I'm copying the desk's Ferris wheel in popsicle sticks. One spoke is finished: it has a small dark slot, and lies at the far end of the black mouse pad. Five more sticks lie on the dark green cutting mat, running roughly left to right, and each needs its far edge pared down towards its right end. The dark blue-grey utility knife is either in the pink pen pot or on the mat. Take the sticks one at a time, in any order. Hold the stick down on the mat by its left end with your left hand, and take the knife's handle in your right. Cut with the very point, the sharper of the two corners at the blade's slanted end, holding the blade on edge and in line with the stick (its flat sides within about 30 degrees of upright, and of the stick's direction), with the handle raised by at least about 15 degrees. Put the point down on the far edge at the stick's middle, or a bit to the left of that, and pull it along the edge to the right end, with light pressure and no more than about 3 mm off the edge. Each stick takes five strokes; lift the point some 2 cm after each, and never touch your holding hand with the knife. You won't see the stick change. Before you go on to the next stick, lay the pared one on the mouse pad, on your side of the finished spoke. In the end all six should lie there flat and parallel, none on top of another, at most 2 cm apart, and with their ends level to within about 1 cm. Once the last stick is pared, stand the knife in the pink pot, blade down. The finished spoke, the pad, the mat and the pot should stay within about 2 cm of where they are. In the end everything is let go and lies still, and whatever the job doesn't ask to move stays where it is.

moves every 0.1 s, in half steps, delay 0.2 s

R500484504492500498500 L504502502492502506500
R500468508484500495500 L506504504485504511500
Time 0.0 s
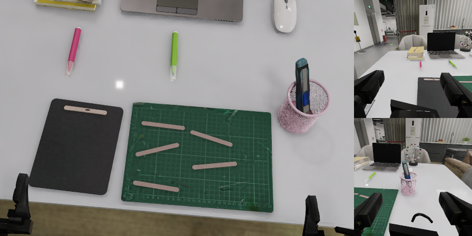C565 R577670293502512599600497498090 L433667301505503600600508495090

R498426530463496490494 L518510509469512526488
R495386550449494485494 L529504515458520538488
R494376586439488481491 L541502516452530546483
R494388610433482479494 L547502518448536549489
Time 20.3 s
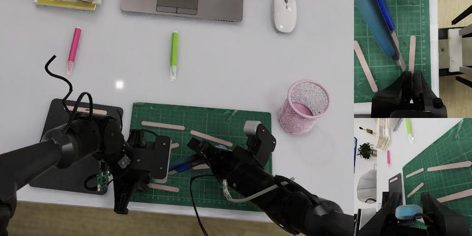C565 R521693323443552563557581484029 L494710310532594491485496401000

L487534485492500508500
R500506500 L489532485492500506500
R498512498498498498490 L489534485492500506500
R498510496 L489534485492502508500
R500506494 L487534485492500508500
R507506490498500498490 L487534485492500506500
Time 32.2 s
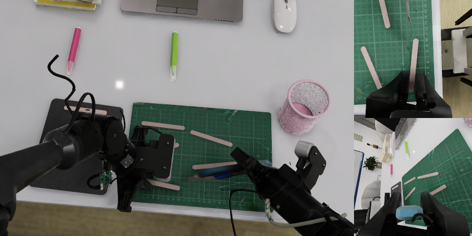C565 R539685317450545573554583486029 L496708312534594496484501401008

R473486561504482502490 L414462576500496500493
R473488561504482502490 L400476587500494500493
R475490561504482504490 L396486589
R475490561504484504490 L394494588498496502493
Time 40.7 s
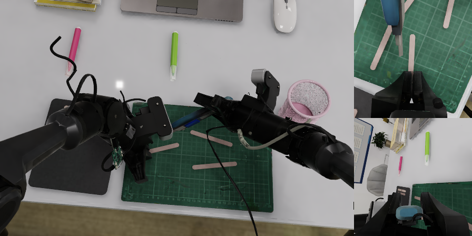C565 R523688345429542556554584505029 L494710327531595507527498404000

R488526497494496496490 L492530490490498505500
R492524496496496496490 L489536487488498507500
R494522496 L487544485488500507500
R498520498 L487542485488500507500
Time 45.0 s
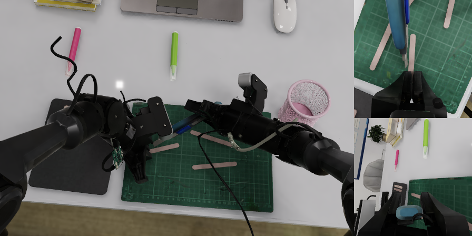C565 R519693344428546552555583504029 L494710327531595507527498404000

L487542485488498507500
L487542485488498507500
L487542485488498507500
L487542485488498507500
L487542485488498507500
L487542485488498507500
R500506500498500502490 L487542485488498507500
R502512502496500500490 L487542485488498507500
R502512498 L487542485488498507500
R504508494 L487542485488498507500
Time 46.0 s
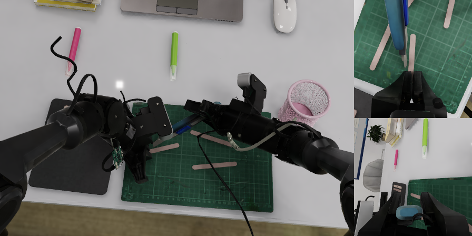C565 R519694344428546551555583504029 L494710327531595507527498404000

R516508491496502500490 L487542485488498507500
R525508489494506498490 L487542485488498507500
R544510492494510498490 L487542485488498507500
R560510493494514498490 L487542485488498507500
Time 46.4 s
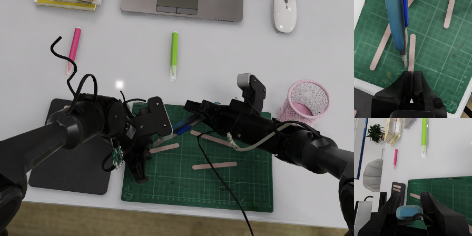C565 R519695344427546551555584503029 L494710327531595507527498404000

R568510497494518498490 L487542485488498507500
R568510497494518496490 L487542485488498507500
R566508499496516496490 L487542485488498507500
R564508501496516496490 L487542485488498507500
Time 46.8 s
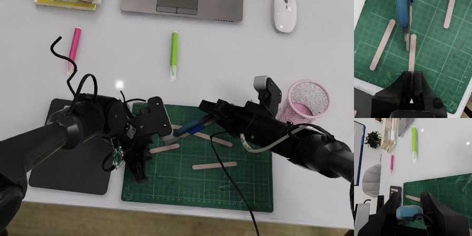C565 R527695344431547556554584496029 L494710327531595507527498404000

R546488500502512498490 L487542485488498507500
R528466497508508498490 L487542485488498509500
R490448491514496499490 L487542485488498509500
R461440486518488501490 L487542485488500507500
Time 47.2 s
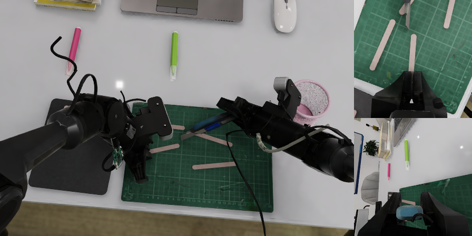C565 R535694345436547561554584492029 L494710327531595507527498404000

R431466485512480499490 L487540485488500507500
R411490489506476500490 L487542483488500509500
R426516496500480500490 L487542483488500509500
R448540501494486498490 L487542485488500507500
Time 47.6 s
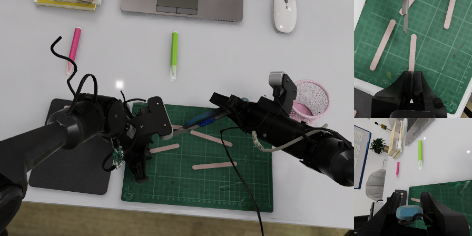C565 R528686344432542560554584503029 L494710327531595507527498404000

R474542503492494496490 L487542483488500507500
R486532503494496498490 L487542483488500509500
R494522502496498498490 L487542485488500509500
R498518502 L487542483488500507500
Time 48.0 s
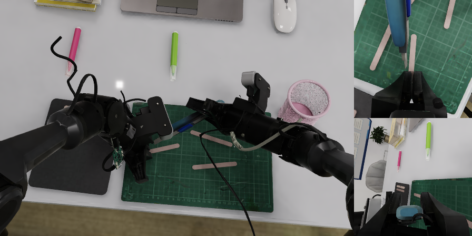C565 R519691344427544552554584505029 L494710327531595507527498404000

R498510502 L487542483488500507500
R500504502 L487542483488500509500
L487542483488500509500
L487542483488500507500
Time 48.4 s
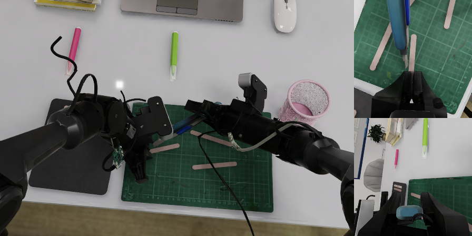C565 R519694344427545551555584504029 L494710327531595507527498404000

L487542483488500507500
L487542483488500509500
L485542483488500509500
L487542483488500507500
R500506500498502500490 L487542483488500507500
R502512502496502500490 L487542483488500509500
R504512498 L485542483488500509500
R506510496496502500490 L487542483488500507500
R514508491496504498490 L487542483488500507500
R523510489494506498490 L487542483488500509500
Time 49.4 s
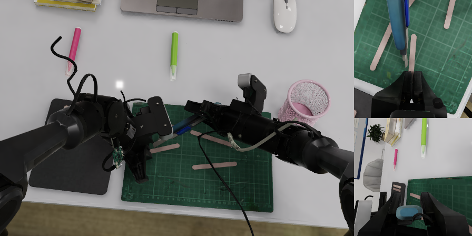C565 R519695344427546551555584503029 L494710327531595507527498404000

R544512492492512498490 L485542483488500509500
R564512495492516498490 L487542483488500507500
R572512496492518496490 L487542483488500507500
R572510498494518496490 L487542483488500509500
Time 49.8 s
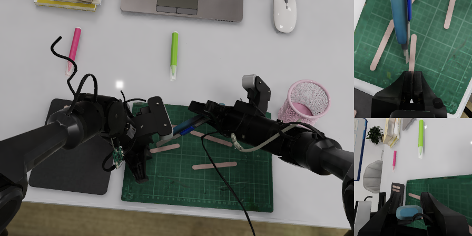C565 R522695344429546553555584500029 L494710327531595507527498404000

R566510499494518496490 L485542483488500509500
R564510499494518496490 L487542483488500507500
R546488498502512498490 L487542483488500507500
R530468496508508498490 L485542483488500509500
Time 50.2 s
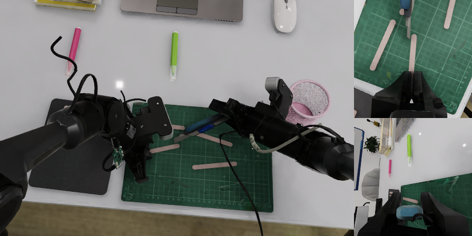C565 R532695345434548558554584493029 L494710327531595507527498404000

R492448490514498499490 L487542483488500509500
R461438486516490501490 L487542483488500507500
R431466485510482499490 L487542483488500507500
R413492490504476500490 L485542483488500509500
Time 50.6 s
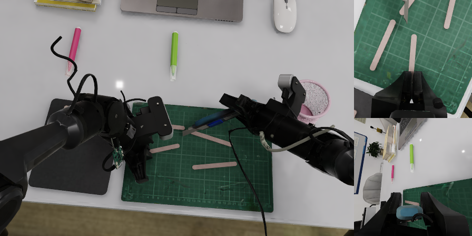C565 R535689345436544563554584497029 L494710327531595507527498404000

R428520498498482498490 L487542483488500509500
R450542503492488498490 L487542483488500507500
R476546503490494499490 L485542483488500507500
R490536505492498498490 L485542483488500509500
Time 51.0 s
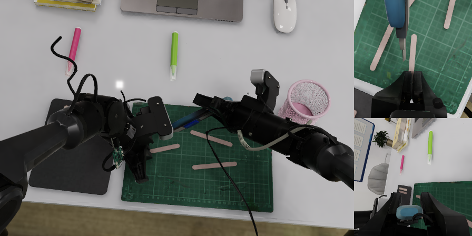C565 R521687344428542555554584507029 L494710327531595507527498404000

R496522504 L485542483488500509500
R496514502496500498490 L487542483488498507500
R498508502 L487542483488500507500
R500504502 L485542483488500509500
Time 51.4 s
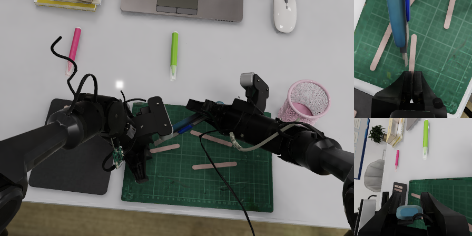C565 R519693344427545552555584504029 L494710327531595507527498404000

R502504502 L485542483488500509500
R502504500 L487542483488500507500
R502504500 L487542483488500507500
R502504500 L485542483488500509500
R502504500 L487542483488500509500
L487542483488498507500
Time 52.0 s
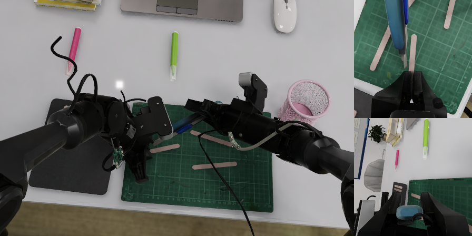C565 R519693344427545552555584504029 L494710327531595507527498404000

L487540483488500507500
L485542483488500509500
R500506500 L485542483488500509500
R500512498498500500490 L487542483488500507500
R502512496 L487542483488500507500
R504508494498500500490 L485542483488500509500
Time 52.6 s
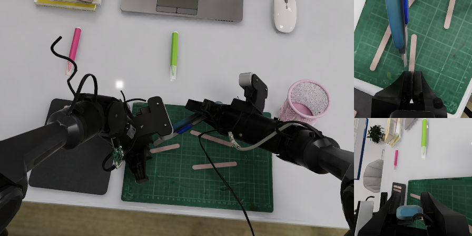C565 R519694344428546551555583503029 L494710327531595507527498404000

R513508489496502498490 L485542483488500509500
R521508487496504498490 L487542483488498507500
R540510490494510498490 L487542483488500507500
R556510493496514498490 L487542483488500509500
R566510495496516498490 L485542483488500509500
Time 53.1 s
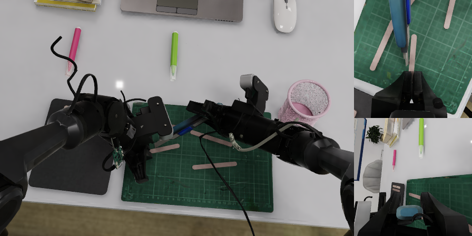C565 R521695344428547552555584500029 L494710327531595507527498404000

R568510497496516496490 L485542483488500507500
R566508499496516496490 L485542483488500509500
R564508501498516496490 L485542483488500509500
R546486500504510498490 L485542483488498507500
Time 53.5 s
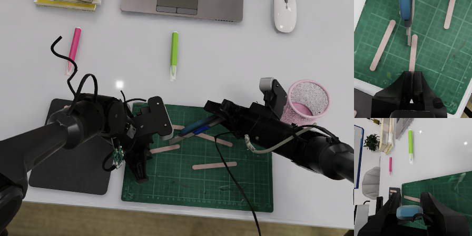C565 R530696344433548557554584493029 L494710327531595507527498404000

R528466497510506497490 L485542483488500507500
R488444491516496499490 L485542483488500509500
R457434484520486499490 L485542483488500509500
R427462486514478499490 L485542483488498507500
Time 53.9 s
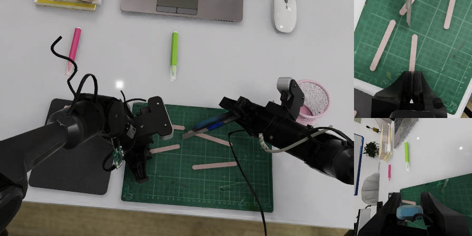C565 R536692345437547562554584492029 L494710327531595507527498404000

R409488491508474500490 L485542483488500509500
R426516498502480500490 L485542483488500509500
R446538503496486498490 L485540483488500507500
R472540503494492498490 L485542483488500509500
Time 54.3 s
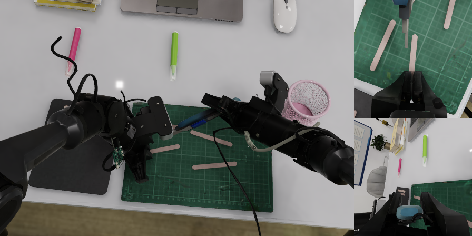C565 R525686343430542557554584504029 L494710327531595507527498404000

R486528507494496500490 L485542483488500509500
R494516506 L485542483488498507500
R494510504 L485542483488500509500
R496504502 L485542483488500509500
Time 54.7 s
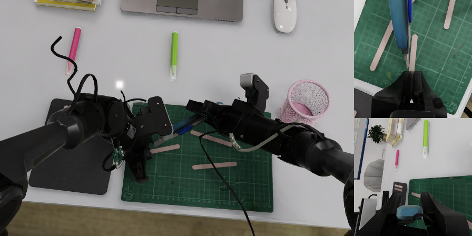C565 R519693344428546552555583504029 L494710327531595507527498404000

L485542483488500507500
R498496502 L485542483488500509500
R498496500 L485542483488500509500
R496496500 L485542483488498507500
